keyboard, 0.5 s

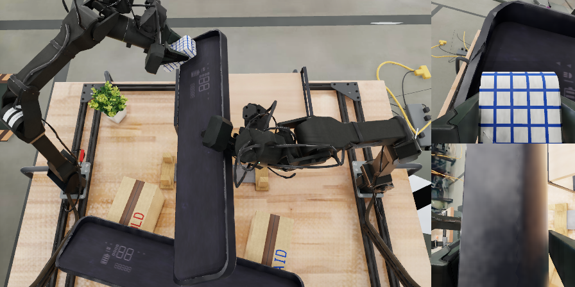R -7 658 305, -71 54 44, 62 79 3, 53. L -83 655 547, 89 46 -3, 9 -24 -97, 54. Camera 1015, 0 91 41, 100 0 0

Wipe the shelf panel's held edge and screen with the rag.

R> w1 x13 L> d3 f1 s52 i1 e2 x14
